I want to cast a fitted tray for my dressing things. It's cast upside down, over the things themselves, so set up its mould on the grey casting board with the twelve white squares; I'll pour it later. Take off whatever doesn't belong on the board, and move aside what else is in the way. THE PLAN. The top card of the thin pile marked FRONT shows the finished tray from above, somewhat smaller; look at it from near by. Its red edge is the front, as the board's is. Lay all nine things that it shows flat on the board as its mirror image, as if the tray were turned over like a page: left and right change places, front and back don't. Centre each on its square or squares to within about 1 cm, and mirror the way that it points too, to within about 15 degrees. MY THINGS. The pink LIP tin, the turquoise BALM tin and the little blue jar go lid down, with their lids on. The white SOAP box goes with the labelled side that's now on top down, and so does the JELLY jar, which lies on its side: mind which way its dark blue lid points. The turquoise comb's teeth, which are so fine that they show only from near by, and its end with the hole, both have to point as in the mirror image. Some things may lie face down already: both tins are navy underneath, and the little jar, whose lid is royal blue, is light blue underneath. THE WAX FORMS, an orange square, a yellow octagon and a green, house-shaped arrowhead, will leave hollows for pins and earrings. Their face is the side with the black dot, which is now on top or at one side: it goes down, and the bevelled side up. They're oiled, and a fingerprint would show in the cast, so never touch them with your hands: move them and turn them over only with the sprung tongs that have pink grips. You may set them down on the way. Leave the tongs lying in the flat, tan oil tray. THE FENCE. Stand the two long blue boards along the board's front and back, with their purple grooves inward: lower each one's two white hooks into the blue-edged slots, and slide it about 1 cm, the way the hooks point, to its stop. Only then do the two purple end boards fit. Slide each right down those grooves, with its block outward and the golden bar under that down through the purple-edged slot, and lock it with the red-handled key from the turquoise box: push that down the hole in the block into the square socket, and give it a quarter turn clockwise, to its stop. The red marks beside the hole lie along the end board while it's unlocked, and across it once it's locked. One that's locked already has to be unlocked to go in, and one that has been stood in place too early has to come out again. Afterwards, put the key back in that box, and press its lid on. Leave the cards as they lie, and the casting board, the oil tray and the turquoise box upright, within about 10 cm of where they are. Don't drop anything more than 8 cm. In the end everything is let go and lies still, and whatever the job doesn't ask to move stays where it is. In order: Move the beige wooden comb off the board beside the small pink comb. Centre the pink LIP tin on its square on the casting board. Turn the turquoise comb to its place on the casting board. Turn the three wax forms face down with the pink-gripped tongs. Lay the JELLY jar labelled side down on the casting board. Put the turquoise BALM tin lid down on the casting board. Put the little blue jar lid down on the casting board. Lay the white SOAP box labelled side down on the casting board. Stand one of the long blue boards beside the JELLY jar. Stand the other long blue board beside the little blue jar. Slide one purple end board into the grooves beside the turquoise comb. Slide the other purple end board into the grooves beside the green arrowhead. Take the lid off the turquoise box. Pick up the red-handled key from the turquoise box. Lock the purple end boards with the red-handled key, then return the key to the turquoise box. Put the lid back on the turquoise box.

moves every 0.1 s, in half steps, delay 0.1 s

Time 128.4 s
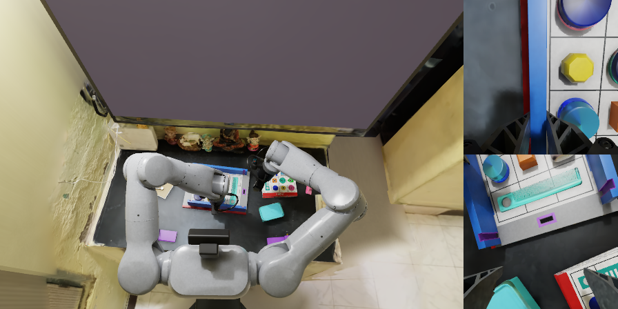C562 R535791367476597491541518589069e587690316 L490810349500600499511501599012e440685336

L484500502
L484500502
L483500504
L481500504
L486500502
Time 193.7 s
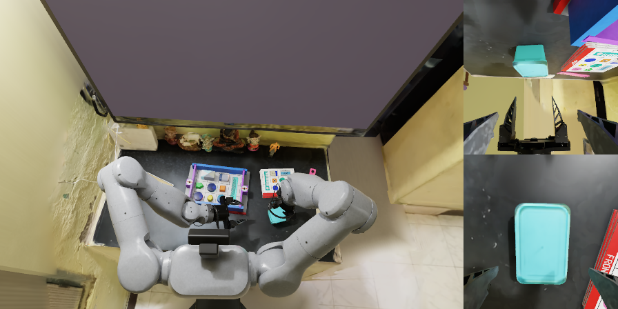C562 R563796340500600500474500597077e575665302 L521787336590541515483500599069e416700337

hold
hold
hold
hold
hold
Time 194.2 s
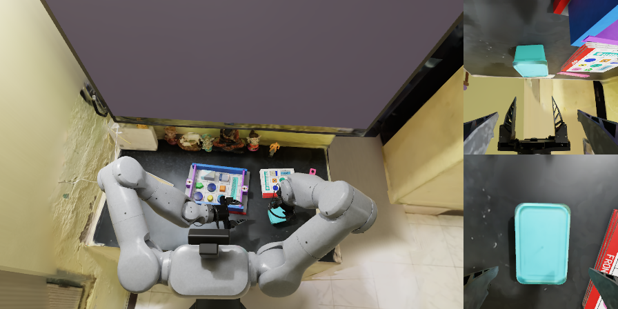C562 R563796340500600500474500597077e575665302 L521787336590541515483500599069e416700337

done
